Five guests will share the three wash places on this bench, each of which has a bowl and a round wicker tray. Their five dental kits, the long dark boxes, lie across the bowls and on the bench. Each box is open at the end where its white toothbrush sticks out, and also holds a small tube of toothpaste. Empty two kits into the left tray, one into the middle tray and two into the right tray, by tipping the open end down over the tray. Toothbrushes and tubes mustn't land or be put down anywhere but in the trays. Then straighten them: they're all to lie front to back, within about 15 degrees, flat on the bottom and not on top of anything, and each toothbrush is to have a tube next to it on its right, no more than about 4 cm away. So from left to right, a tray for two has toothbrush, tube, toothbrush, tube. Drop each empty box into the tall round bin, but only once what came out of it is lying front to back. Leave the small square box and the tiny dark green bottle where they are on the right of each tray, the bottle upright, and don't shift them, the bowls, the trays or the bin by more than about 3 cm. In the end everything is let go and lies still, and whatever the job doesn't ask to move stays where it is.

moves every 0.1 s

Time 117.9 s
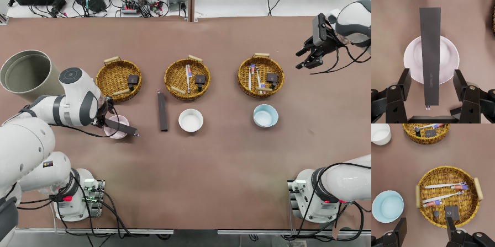C570 R617701393459591506516501599060e643595278 L412737342500600499533501594060e398603245

L496501500
L498499500
L499498501
L499498501
L499498501
L499498501
L499498501
L499498501
L499498501
L499498501
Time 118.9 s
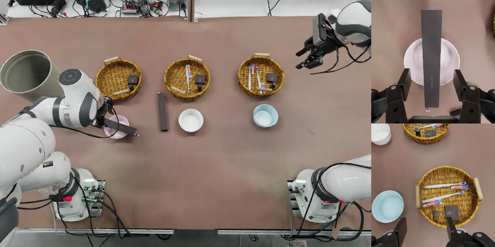C570 R617701393459591506516501599060e643595278 L412737342499600500533501594060e398603245

hold
hold
hold
hold
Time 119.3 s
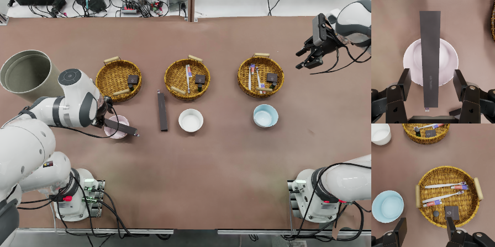C570 R617701393459591506516501599060e643595278 L412737342499600500533500594060e398603245

hold
L499501498
L499506498
L500512498
L500526499
L501538501
L503544501
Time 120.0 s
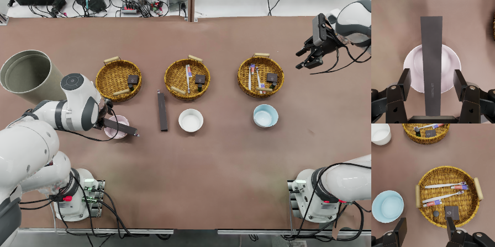C570 R617701393459591506516501599060e643595278 L409741342496600503534499594060e399603248

L507547499497499496500
L511538499496498495500
L513529499496498495500
L513519499496499496500
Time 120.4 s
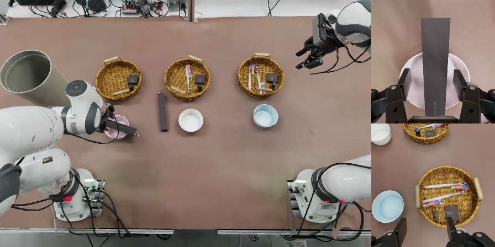C570 R617701393459591506516501599060e643595278 L409751341497600501533500594060e398599262

L512511501498500497500
L512506503499500498460
L511504505499500498460
L511503504499500498460
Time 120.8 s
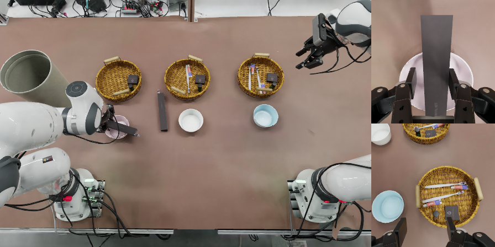C570 R617701393459591506516501599060e643595278 L409752341498600501533500594040e398598266

L511502504499500498460e499499512
L511501503499500498465e501499508
L509500502498500498465
L507494500498499498465
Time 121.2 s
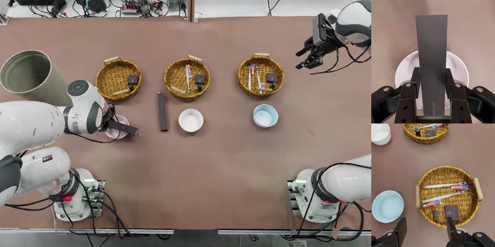C570 R617701393459591506516501599060e643595278 L410752342498600501534499594035e398599266

L506488499
L505472500498500498490
L503457503
L501447515501507500490
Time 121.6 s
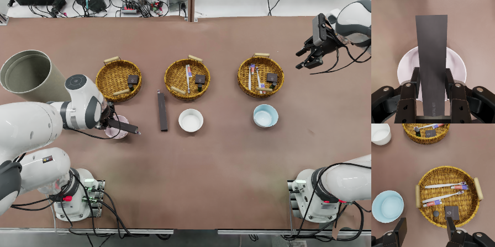C570 R617701393459591506516501599060e643595278 L411749342500600497532503595035e398599263

L500442526503512501490
L496453544503520501490
L492466557502526502490
L490480570500530501490
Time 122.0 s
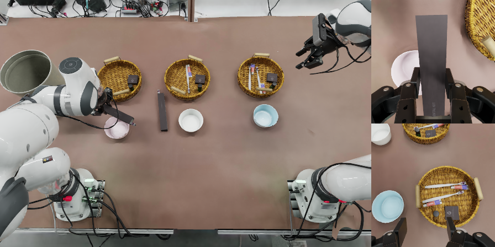C570 R617701393459591506516501599060e643595278 L409733356495600504550499587035e401601255

L490491577497532500490
L495499583496533498490
L501504587496534496490
L504506589496534494490
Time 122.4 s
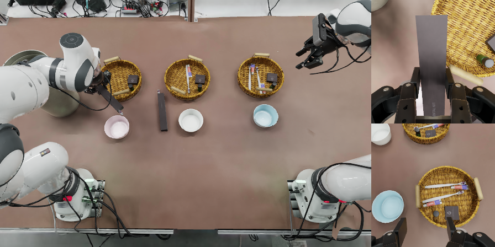C570 R617701393459591506516501599060e643595278 L402730378489599505575505566035e393598277

L506505590496535493490
L506504590497534492490
L505505588498533492490
L501508583498532494490
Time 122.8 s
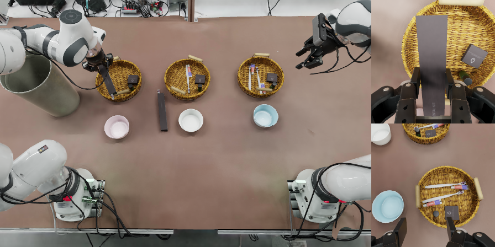C570 R617701393459591506516501599060e643595278 L401728404494599509593502537035e371601302

L499511579500531497490
L500514569501528499490
L502515560502525500490
L503513544501519501490
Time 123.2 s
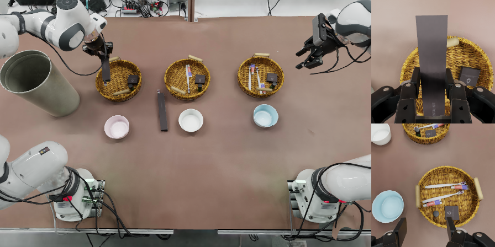C570 R617701393459591506516501599060e643595278 L399730422498599514599500513035e359609316

L503511532501514501490
L503509518500509501490
L502508510499506501490
L502507504498504502490
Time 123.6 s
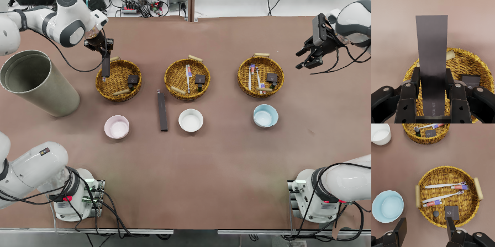C570 R617701393459591506516501599060e643595278 L400731430500599516600499503035e357613321

L502507503498503502490
L502507502498502502490
L502508502498502502490
L502507502
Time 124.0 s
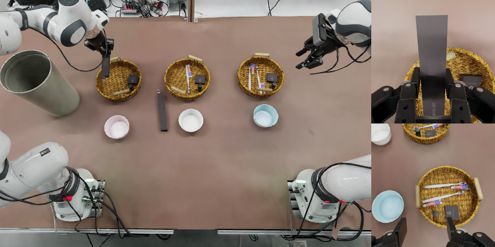C570 R617701393459591506516501599060e643595278 L400732430499599515600501502035e357614322

L502506502
L501503502
hold
hold
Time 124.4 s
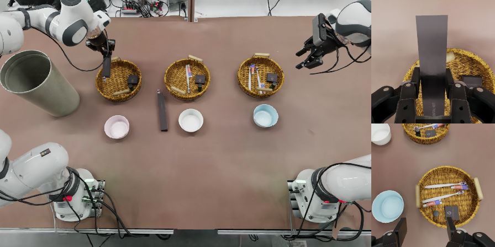C570 R617701393459591506516501599060e643595278 L400733431499599514600501501035e357615324

L499498499
L499498498
L499499498
L499499498
L499499498
L499499498
L499499498
L499499498
L499501498502500500490
L499503498504501500490
L500509498508501500490
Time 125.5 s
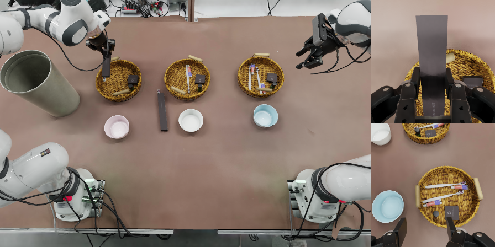C570 R617701393459591506516501599060e643595278 L400733431499599515600501500035e357615324

L500514496511500500490
L499516491513499500490
L499515485515498500490
L499511479516497500490
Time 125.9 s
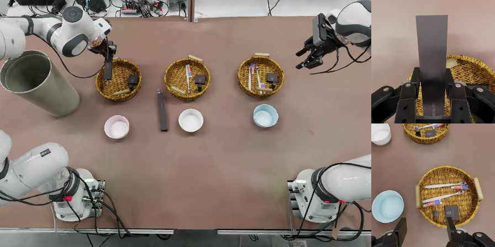C570 R617701393459591506516501599060e643595278 L400739431500596528600501497035e357615323

L500506475516497500490
L500502473515497500490
L500499473514497500490
L500498476510496500490
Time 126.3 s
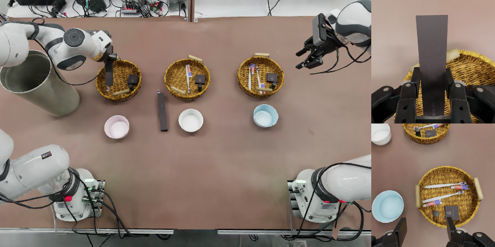C570 R617701393459591506516501599060e643595278 L400743426499591542600502497035e361612321

L501496481507496499490
L501494488504496498490
L501493492502497498490
L501492498502497498490
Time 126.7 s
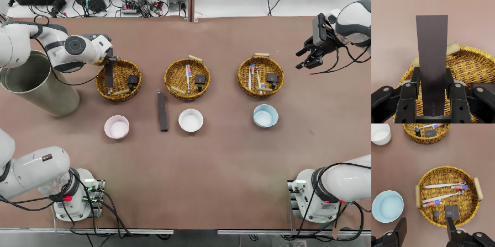C570 R617701393459591506516501599060e643595278 L400743424498589545600503498035e364610319

L501490503501497497490
L501485512501497497490
L501480521501497497490
L501477528501498498490
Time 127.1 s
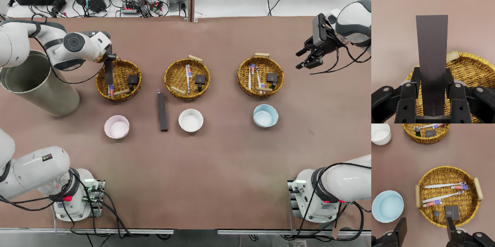C570 R617701393459591506516501599060e643595278 L400739428498589546600503499035e364610319

L501477531
L501478531501498498490
L502480532501498497490
L502483532500498497490
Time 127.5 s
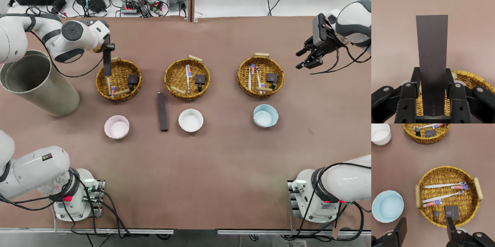C570 R617701393459591506516501599060e643595278 L399731436497587549600504499035e364610319

L503485533499499496490
L504487534499499496490
L504488535499499496490
L504483532499499495490
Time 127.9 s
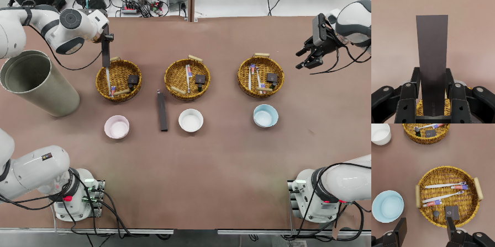C570 R617701393459591506516501599060e643595278 L399725445496586550600505499035e363611320

L505478530499499495490
L505464520500499495490
L504451512501499496490
L503453504501499496490
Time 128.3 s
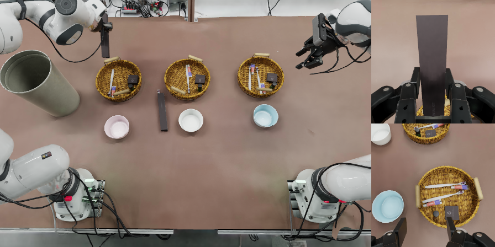C570 R617701393459591506516501599060e643595278 L400716452498586551600503498035e362612321

L500457497501498498490
L498472493
L498486492
L499496491498498498490
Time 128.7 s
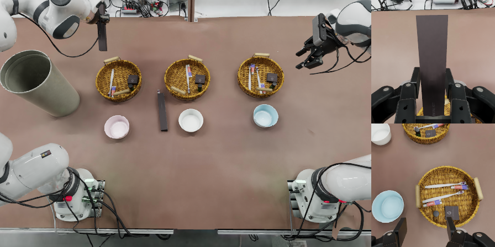C570 R617701393459591506516501599060e643595278 L400705453498584554600504499035e363609316

L500502491497498497490
L499503491497498497490
L500502492498499497490
L499501493
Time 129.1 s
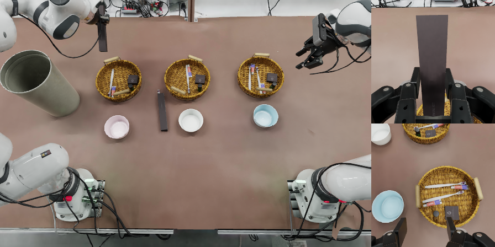C570 R617701393459591506516501599060e643595278 L400706452499585552600502499035e363608316

L499500495
L500498497
L501497499
L501497500
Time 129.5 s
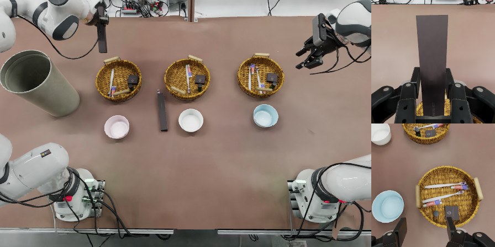C570 R617701393459591506516501599060e643595278 L400706451499586552600501500035e363608315

L501498501
hold
hold
hold
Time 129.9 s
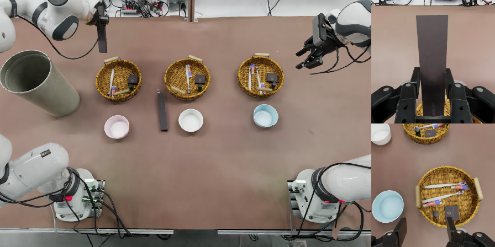C570 R617701393459591506516501599060e643595278 L400705451499585552600501500035e363608315

hold
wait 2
L496497496496500500490
L491494491492500500490
L477483477483500500490
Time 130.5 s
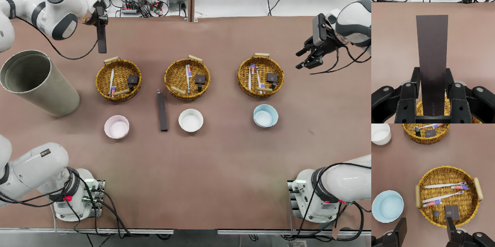C570 R617701393459591506516501599060e643595278 L399705449501588548600499499035e363607314

L465472466475500501490
L452458454467500502490
L446448447461500501490
L444442443458500500490
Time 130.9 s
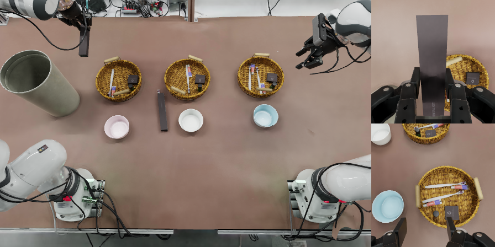C570 R617701393459591506516501599060e643595278 L384696434498599516600502500035e362605309

L446442444457500498490
L463458463469500497490
L462465466468500495490
L459471463464499494490
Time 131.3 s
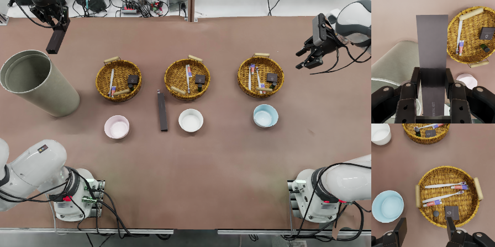C570 R617701393459591506516501599060e643595278 L370680416496598480600503498035e359608313

L449472453460499495490
L440473451460498496490
L435483451464498499490
L434491449466498500490
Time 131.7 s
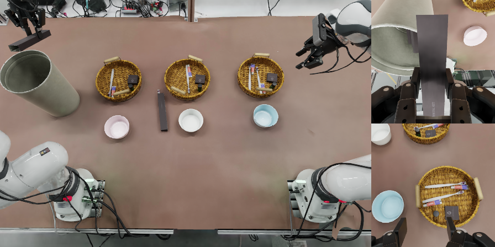C570 R617701393459591506516501599060e643595278 L357670400501585447600498498035e354616323

L441506455473498502490
L447517459478499503490
L458529469486500504490
L465537474491501505490
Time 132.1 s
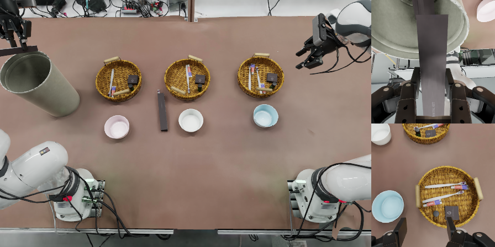C570 R617701393459591506516501599060e643595278 L343674387505570429600494501035e349621326

L472534480494501505490
L477529485496502506490
L482517489498502506490e502493494
L485508492499502507490e505493495
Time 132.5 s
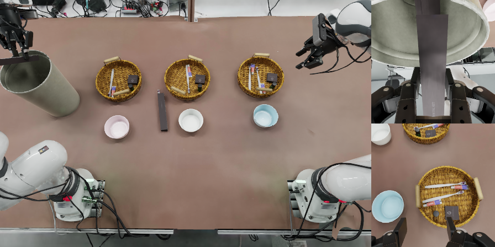C570 R617701393459591506516501599060e643595278 L340682383506568427600493501035e346621324

L486503494499502507525
L487500495499502507525
L488501496499502506525
L488502497499502506520
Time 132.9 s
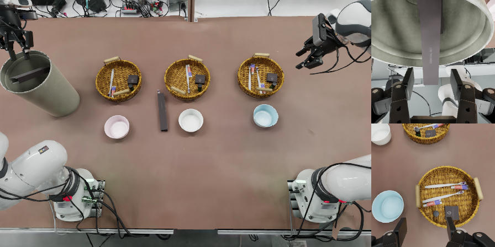C570 R617701393459591506516501599060e643595278 L339682383504568427600495501052e347619323

L489503498499502505508
L492502499499502504500
L495501500499501503500
L498500501
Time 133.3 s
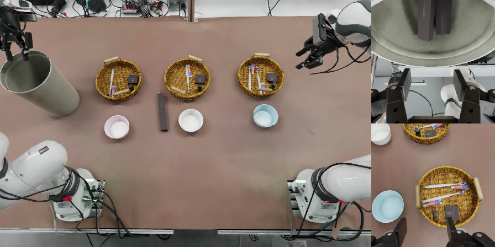C570 R617701393459591506516501599060e643595278 L336683382500567426600499500059e347619323

hold
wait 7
L508498499502499499500
L516498498504499499500
L537496495508499500500
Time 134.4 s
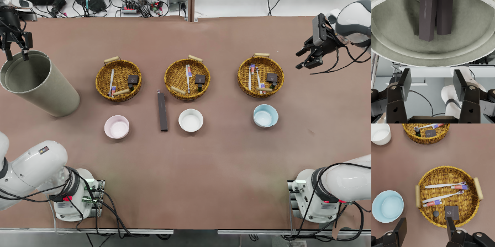C570 R617701393459591506516501599060e643595278 L337682383499568427600500499059e349618322

L558495491512498499500
L582495483516496500500
L594495476519495501500
L597504471520494502500
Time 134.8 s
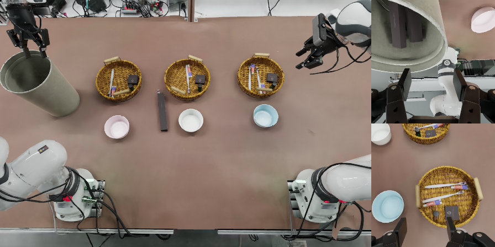C570 R617701393459591506516501599060e643595278 L355680384501578437600497498059e355609314

L595515468520493503500
L590531467519492504500
L585544469519492504500
L582552472518491504500
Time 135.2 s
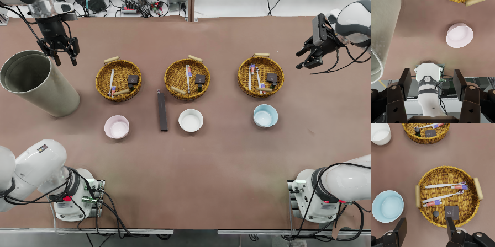C570 R617701393459591506516501599060e643595278 L384685378501589454600498498059e375598295

L582555474519491503500
L583554477519491503500
L583553479520491503500e544503446
L583551480520491503500e535504452
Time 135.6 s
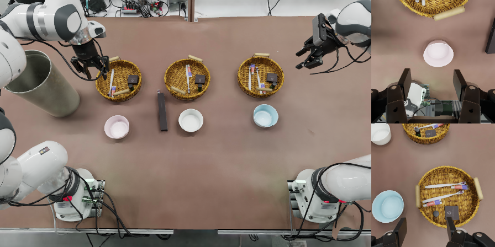C570 R617701393459591506516501599060e643595278 L412703371500596473600500501059e392597279

L584550481520491502500
L585549482519491501500
L584549483519491501500
L583549483519491500500
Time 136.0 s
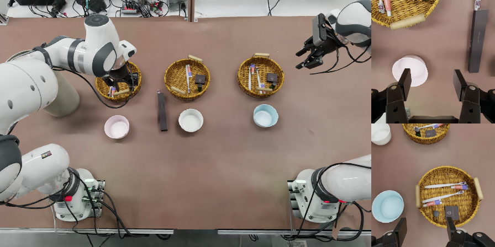C570 R617701393459591506516501599060e643595278 L438718367498600494600502503059e398598272

L584549484518491500500
L567545487513491499500e509503525
L552539492509493498500e511504529
L549537497506493496500
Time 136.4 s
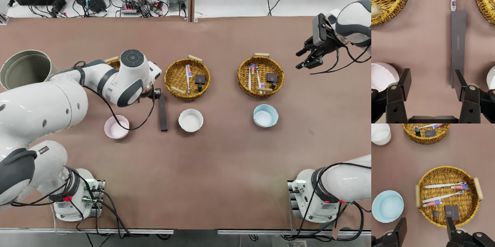C570 R617701393459591506516501599060e643595278 L456732362494599510600506506059e405600273

L540527500503494494500
L537531500503494495500
L537536501503493495500
L531534503503493497500
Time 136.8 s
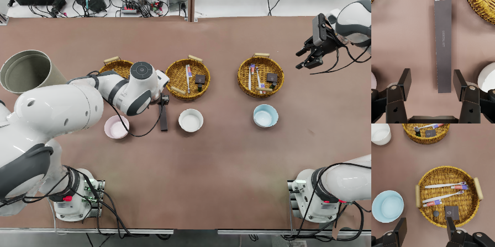C570 R617701393459591506516501599060e643595278 L464742359498599511600501507059e411603277

L523532506503494499500
L517521510503495500500
L515510511502496499500
L516502511501496497500
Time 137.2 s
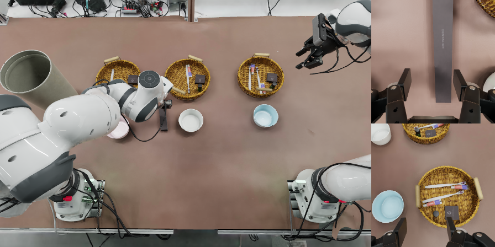C570 R617701393459591506516501599060e643595278 L465749359494599513600505509059e420608276

L516497509501496496500
L516496507500496495500
L516497506500496495500
L513498505500497496500
